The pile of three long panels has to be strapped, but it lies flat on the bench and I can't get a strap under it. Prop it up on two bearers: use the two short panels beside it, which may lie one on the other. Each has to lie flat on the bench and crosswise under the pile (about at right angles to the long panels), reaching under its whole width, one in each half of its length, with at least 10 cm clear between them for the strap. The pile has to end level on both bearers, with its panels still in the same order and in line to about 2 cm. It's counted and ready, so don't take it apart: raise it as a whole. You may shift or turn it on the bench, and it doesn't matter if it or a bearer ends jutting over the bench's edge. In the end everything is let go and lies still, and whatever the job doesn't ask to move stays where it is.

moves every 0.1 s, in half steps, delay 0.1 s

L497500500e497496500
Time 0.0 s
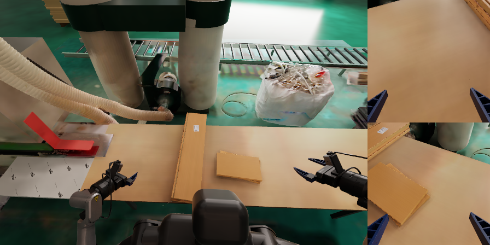C550 R647692343464557574590500544102e638676243 L419729355535558573591500457102e404721249

L492498496498502504500e492486499
L485498494496506511500e482468497
L477494493494508515500e475452497
L471490493491510518500e470438498
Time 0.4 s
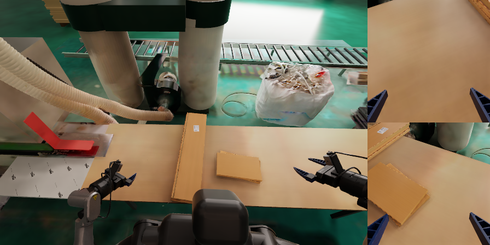C550 R647692343464557574590500544102e638676243 L416728353533563570588506453102e400713249

L468486492491514520500e468424502
L469482497490518523500e469412507
L476480502489520524500e473402517
L483478508487524526500e477394529
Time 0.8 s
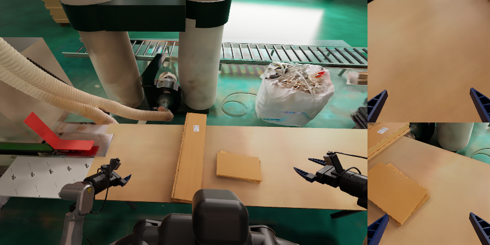C550 R647692343464557574590500544102e638676243 L411724353532572562580515441102e395698251

L494478515486526524500e484392541
L507480525488530523500e493394555
L525486534486534521500e502398570
L540494540485534517500e511406584
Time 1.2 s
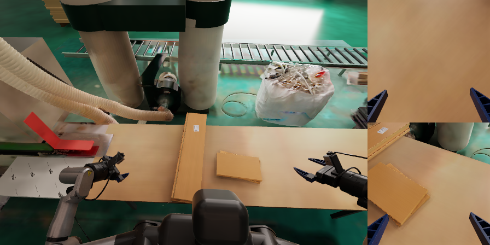C550 R647692343464557574590500544102e638676243 L413720358531582547561521423102e394677262

L556504547486538514500e522418595
L570518549486540511500e530436604
L587530548486540508500e538454608
L599544543485540504500e545472610
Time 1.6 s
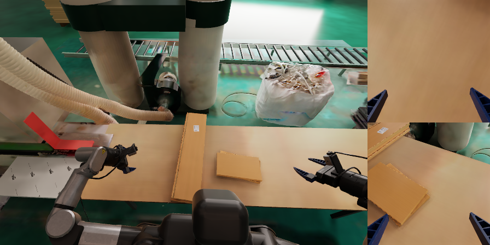C550 R647692343464557574590500544102e638676243 L428722368535589529533518407102e399663283

L607554540486538498500e549488609
L609564530486536496500e552506602
L614568521488534492500e552518594
L614570511488530489500e552528584
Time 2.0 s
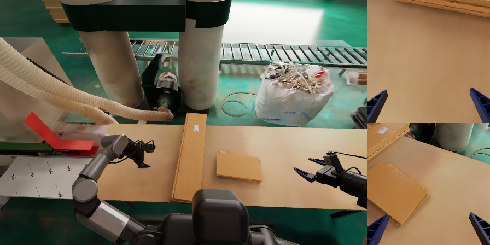C550 R647692343464557574590500544102e638676243 L452734375544589510506509401102e409662303

L605568503488526489500e552536574
L597562499490524488500e547538562
L586554495492520486500e541538551
L568544492491514489500e533534538
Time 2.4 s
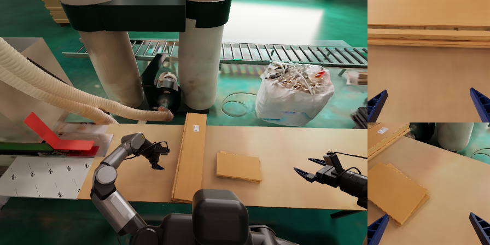C550 R647692343464557574590500544102e638676243 L472747375552585496488502401102e419668316

L548534492494508492500e523526525
L529520495498504494500e513514513
L512508498e504506505
hold
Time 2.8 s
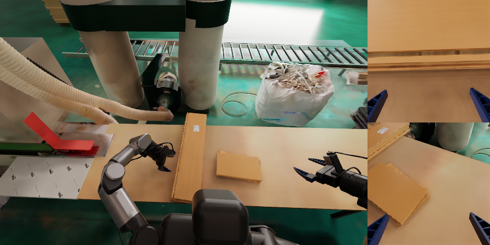C550 R647692343464557574590500544102e638676243 L479751374555583492484501401102e422672321

hold
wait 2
R497498505499498498500e500496503
R486494521498496491500e500482513
R470492542497490484500e500464526
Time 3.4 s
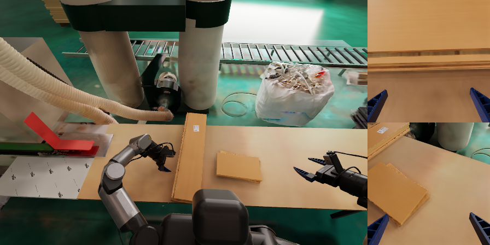C550 R646691345465558573589498545102e638673246 L479751374556583491484500401102e422672321

R451494563494484477500e498450542
R427504579491478473500e496440559
R402518592492472471500e491438574
R376544595490466472500e485442589
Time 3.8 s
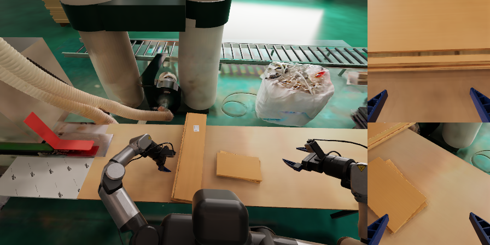C550 R629693363466569564578482560102e636662260 L479751374556583491484500401102e422672321

R348570592487460474500e477450606
R328598580484458480500e470466616
R309620559483454485500e463482623
R299638531484452493500e457502619
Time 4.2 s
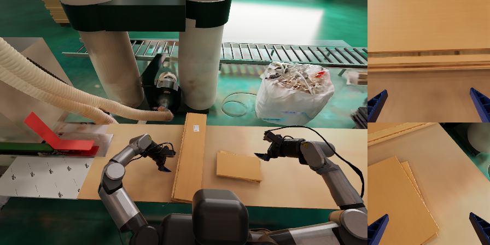C550 R598709378460578548556479580102e631656279 L479751374556583491484500401102e422672321

R298646501482454499500e455520613
R304644473481458505500e453534604
R315632452482462509500e453544592
R337612438482468509500e456546576
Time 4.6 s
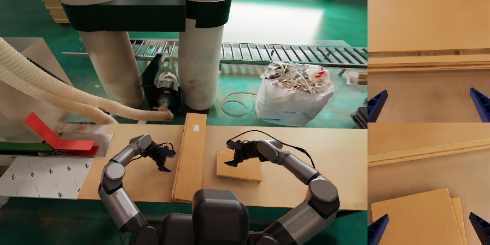C550 R558737375447581525530491595102e622661299 L479751374556583491484500401102e422672321

R366588439485474510500e462544559
R402562448489482509500e471536541
R441536465492490506500e484522521
R476512486497496503500e493508508
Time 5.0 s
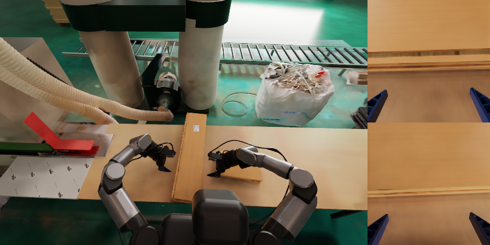C550 R536751365440579510517500599102e616667309 L479751374556583491484500401102e422672321

R493502498
hold
hold
hold
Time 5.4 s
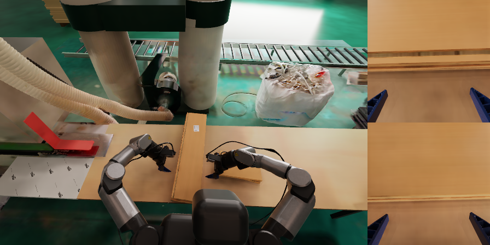C550 R536751365440579510516500599102e615669310 L479751374556583491484500401102e423673321

R493510501 L507510499
R488520502 L512520498
R487526500 L513524497
R488526502 L510524497
R493526501 L513524497
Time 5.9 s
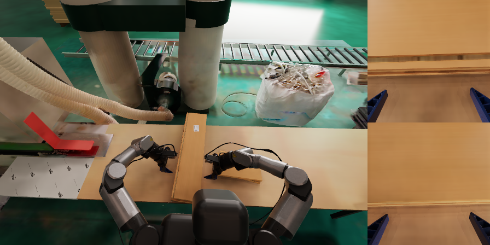C550 R533756365439579510516500599102e614670312 L483756374556583492484501401102e424674322

R498526501 L513524497
R496520501 L513520497
R490514503 L512516496
R487508503 L512510496
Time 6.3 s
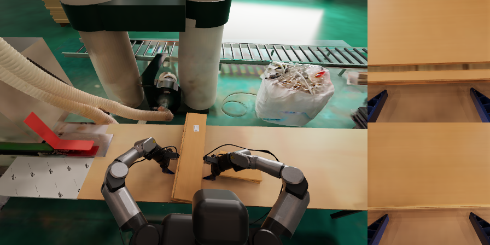C550 R531759365439579510516500599102e612672313 L485759373556583492484501401102e425676323

R486506501 L513506497
R488502502 L512502498
R490498503 L509498498
R491496505 L508496501
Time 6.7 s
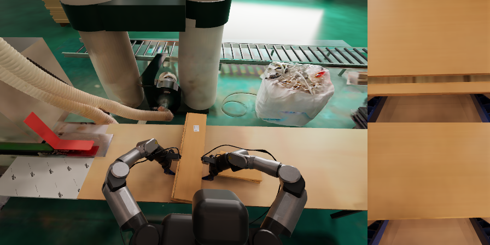C550 R529760365440579510516500599102e611672315 L487760372555583491484500401102e425676323

R488494504 L513494500
R483492498 L507494497500502500500
R478492495 L501494494
R469492487501502504500 L494494489499504498500
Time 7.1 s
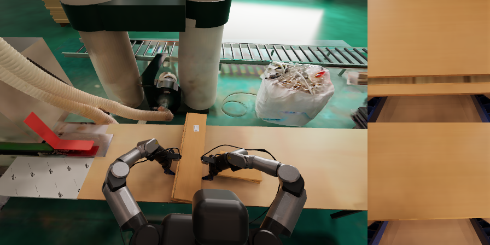C550 R529760365441580511518500598102e610671315 L486760372554583491483500401102e425675323

R464494480501504504500 L487496484499506498500
R469492484 L494496489
R471492483 L496496488
R467492481500502503500 L490496485499504498500
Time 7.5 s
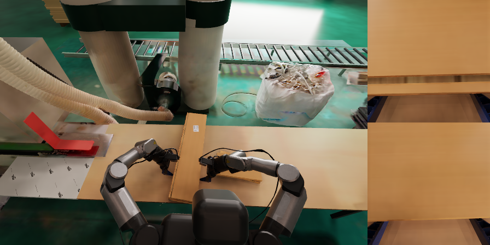C550 R525760363441580512520500598102e609669315 L483759370554584490481501402102e423675322

R468492482 L493498488
R468492482500500503500 L494498487
R465492482 L490498485497504497500
R469492484503500503500 L494498487
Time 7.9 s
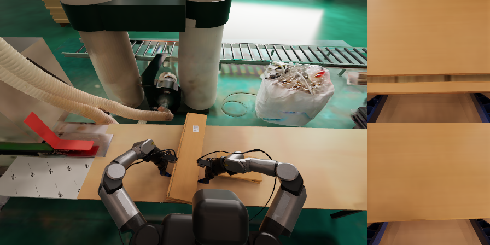C550 R522760360441580513522500598102e607667316 L480759369554584489479500402102e421674320

R470492485503502503500 L494498489499502498500
R467492481 L490496488500504497500
R470492485 L496496488
R472492487500500503500 L496498488499502498500
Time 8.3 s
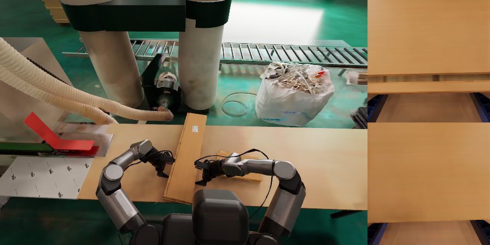C550 R519760358441580514524500597102e604664316 L477760367554584488477501403102e420674319

R466492484500504503500 L492496486499504498500
R470492485 L496496488
R470490485 L494498487497504497500
R466492484503502503500 L491498482497506497500
